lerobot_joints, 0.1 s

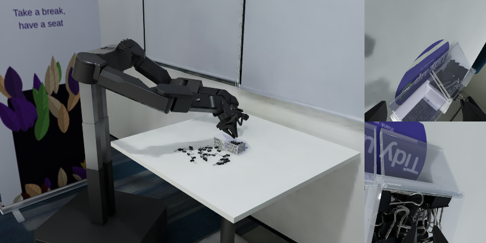R joints -70 -8 84 -35 -34 23 51, 629 84 80, 49 8 -87, 86 -18 47, 12. L joints 45 -29 -29 49 113 35 -58, 598 263 58, 40 -72 -56, 62 -24 75, 60. Camera 987 -1670 802, -32 88 -34, 94 34 0
{"right_j1.pos": -70.0, "right_j2.pos": -7.5, "right_j3.pos": 84.0, "right_j4.pos": -35.4, "right_j5.pos": -33.7, "right_j6.pos": 23.5, "right_j7.pos": 51.2, "right_grip.pos": 12, "left_j1.pos": 45.0, "left_j2.pos": -29.4, "left_j3.pos": -28.6, "left_j4.pos": 49.4, "left_j5.pos": 113.1, "left_j6.pos": 35.2, "left_j7.pos": -58.1, "left_grip.pos": 60}

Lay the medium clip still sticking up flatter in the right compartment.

{"right_j1.pos": -71.3, "right_j2.pos": -9.0, "right_j3.pos": 86.9, "right_j4.pos": -33.8, "right_j5.pos": -31.5, "right_j6.pos": 26.9, "right_j7.pos": 51.0, "right_grip.pos": 0, "left_j1.pos": 45.0, "left_j2.pos": -29.4, "left_j3.pos": -28.6, "left_j4.pos": 49.4, "left_j5.pos": 113.1, "left_j6.pos": 35.2, "left_j7.pos": -58.1, "left_grip.pos": 61}
